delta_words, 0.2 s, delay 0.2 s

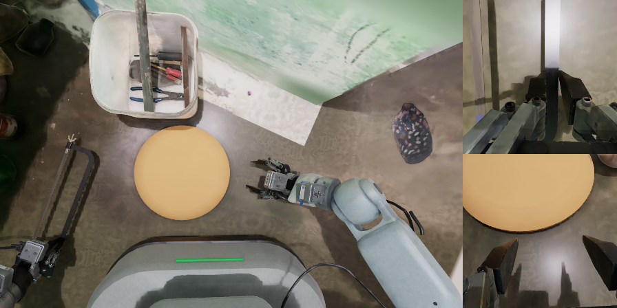R 115 776 -63, -65 74 14, 19 -2 98, 67. L -418 812 -251, 10 96 27, 94 0 -34, 14. Camera 879, 8 100 -1, 100 -8 0

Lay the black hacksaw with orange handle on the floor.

R left 19 down 33 near 5 tipnear 1 ccw 7 tipright 1 close 4 L left 12 down 21 near 5 ccw 5 close 14
